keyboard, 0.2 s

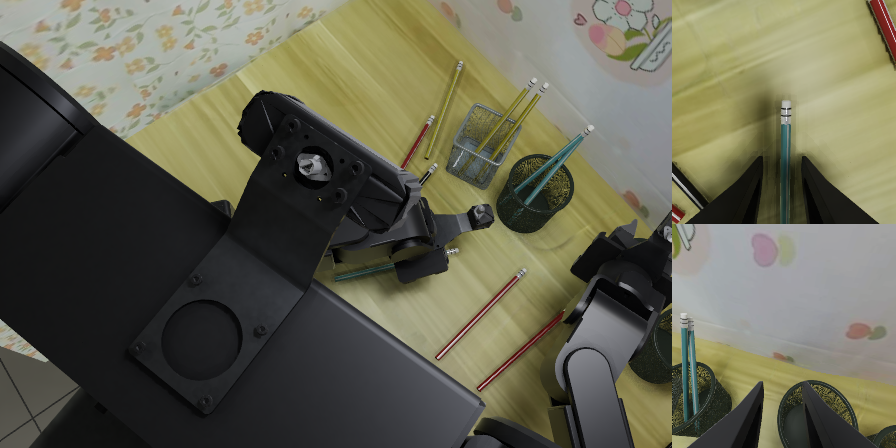R 364 738 257, 53 43 73, 81 0 -59, 29. L 126 892 283, 30 95 8, 24 0 -97, 29. Base. Camera 908, 0 94 35, 100 0 0

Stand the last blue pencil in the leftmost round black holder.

L> f3 x2
